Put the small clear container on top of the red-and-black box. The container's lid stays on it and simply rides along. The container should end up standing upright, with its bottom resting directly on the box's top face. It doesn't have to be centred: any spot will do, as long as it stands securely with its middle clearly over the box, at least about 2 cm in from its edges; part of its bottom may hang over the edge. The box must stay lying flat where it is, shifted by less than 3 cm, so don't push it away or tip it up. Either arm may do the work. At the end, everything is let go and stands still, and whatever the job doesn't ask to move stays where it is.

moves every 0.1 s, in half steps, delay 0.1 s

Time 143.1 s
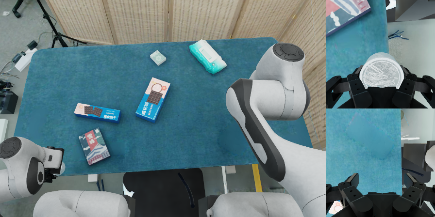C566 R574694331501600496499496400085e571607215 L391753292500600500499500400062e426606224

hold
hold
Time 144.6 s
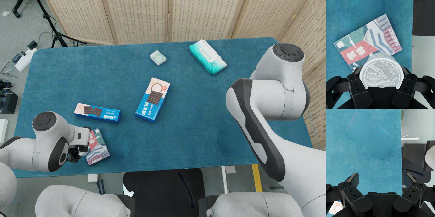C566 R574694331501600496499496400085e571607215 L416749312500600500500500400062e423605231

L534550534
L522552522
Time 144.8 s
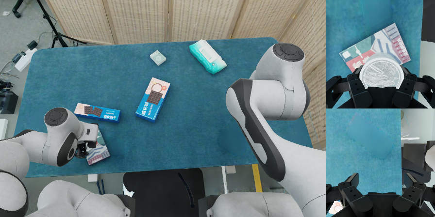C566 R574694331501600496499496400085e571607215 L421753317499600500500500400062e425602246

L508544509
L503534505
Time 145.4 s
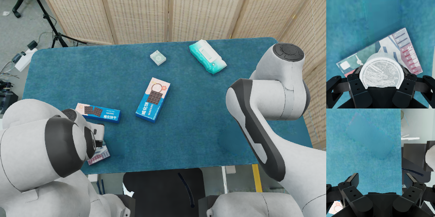C566 R574694331501600496499496400085e571607215 L423762319499600500500500400062e442602271

L502510499e519506524
L501506497
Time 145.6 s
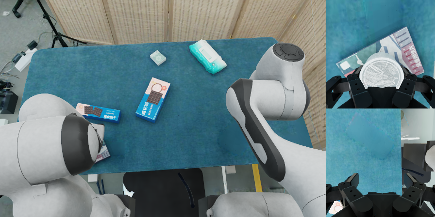C566 R574694331501600496499496400085e571607215 L423763319499600500500500400062e446602274

hold
hold
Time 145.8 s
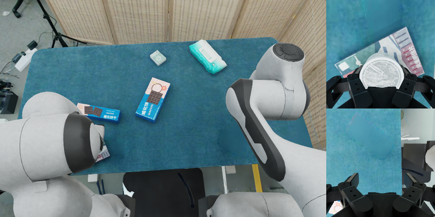C566 R574694331501600496499496400085e571607215 L423763319499600500500500400062e446603275

hold
L500500500500500500523
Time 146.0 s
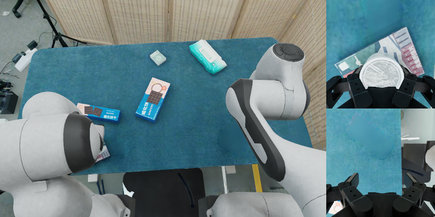C566 R574694331501600496499496400085e571607215 L423763319499600500500500400062e446603275

L500500500500500500523
L500500500500500500523
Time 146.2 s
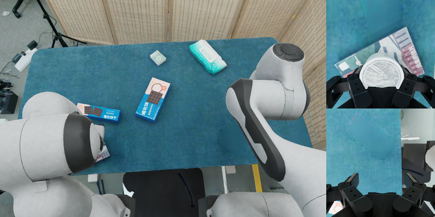C566 R574694331501600496499496400085e571607215 L423763319499600500500500400065e446603275

L500500500500500500518
L500500500500500500509
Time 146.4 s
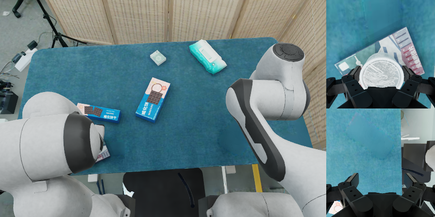C566 R574694331501600496499496400085e571607215 L423763319499600500500500400080e446603275

hold
hold
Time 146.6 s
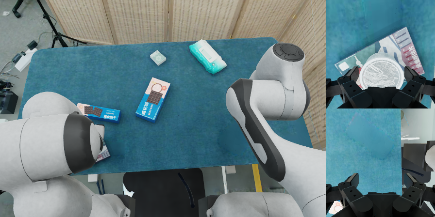C566 R574694331501600496499496400085e571607215 L423763319499600500500500400085e446603275

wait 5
L496472498
L500470500
L502440496e385482347
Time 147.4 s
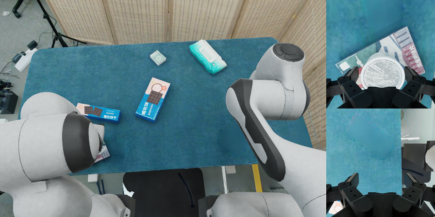C566 R574694331501600496499496400085e571607215 L423763320499600500500500400085e444602273

L500402488e378492270
L496368489e392512218
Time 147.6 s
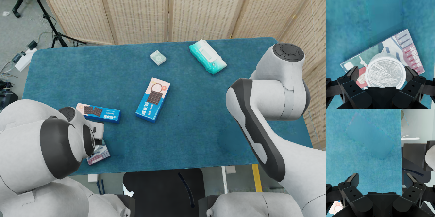C566 R574694331501600496499496400085e571607215 L424760320502600499500499400085e438601265

L482350490502498508500e416534204
L466348490503498512500e446554228
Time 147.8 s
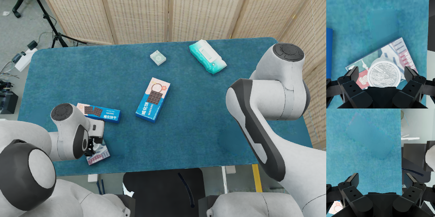C566 R574694331501600496499496400085e571607215 L427751320505600499499499400085e430602248

L468404489501498513500e481546337
L491470493499498505500
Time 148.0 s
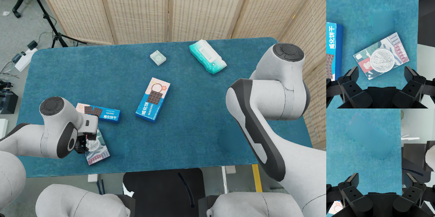C566 R574694331501600496499496400085e571607215 L423736319501600501500501400085e425606225

L507516500
L503506505
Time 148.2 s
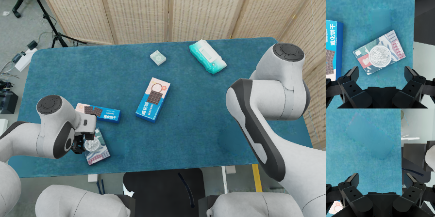C566 R574694331501600496499496400085e571607215 L423736318500600499500499400085e424608219

L497494502
L498498497
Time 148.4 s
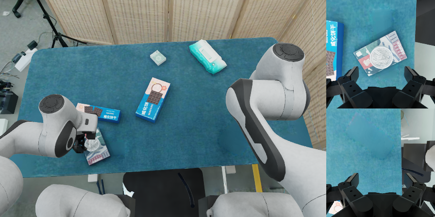C566 R574694331501600496499496400085e571607215 L423736319500600499500499400085e424607221

hold
hold
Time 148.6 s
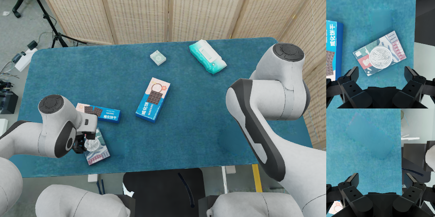C566 R574694331501600496499496400085e571607215 L423736319500600499500499400085e424607221

hold
hold
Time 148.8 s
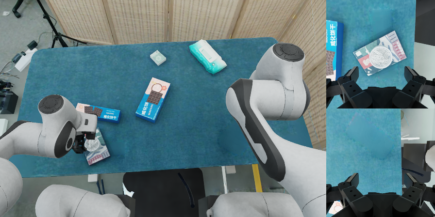C566 R574694331501600496499496400085e571607215 L423736319500600500500500400085e424607221

hold
hold
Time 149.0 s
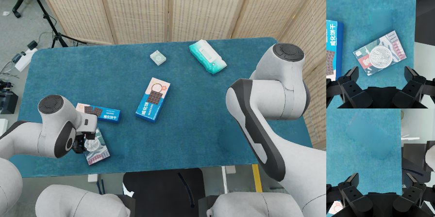C566 R574694331501600496499496400085e571607215 L423736319500600500500500400085e424607221

hold
hold
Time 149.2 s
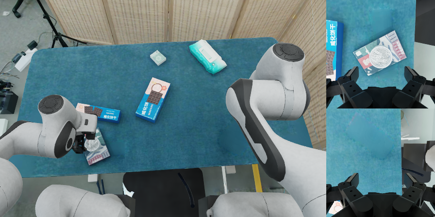C566 R574694331501600496499496400085e571607215 L423736319500600500500500400085e425607221

hold
hold
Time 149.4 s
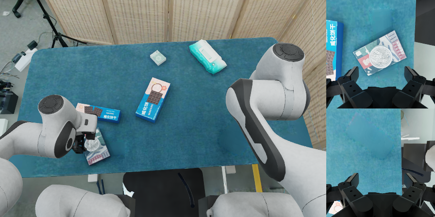C566 R574694331501600496499496400085e571607215 L423736319500600500500500400085e425607221

hold
hold
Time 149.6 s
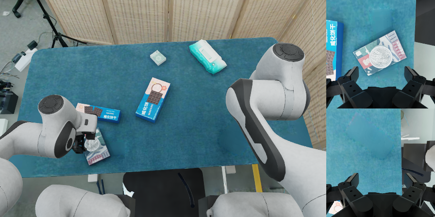C566 R574694331501600496499496400085e571607215 L423736319500600500500500400085e425607221

hold
hold
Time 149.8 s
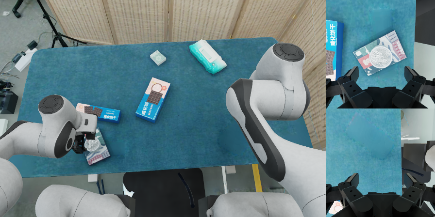C566 R574694331501600496499496400085e571607215 L423736319500600500500500400085e425607221

hold
hold
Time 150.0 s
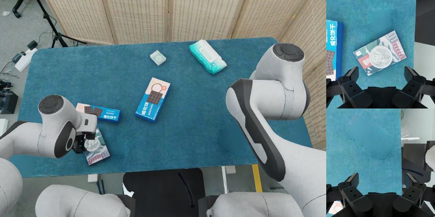C566 R574694331501600496499496400085e571607215 L423736319500600500500500400085e425607221

done
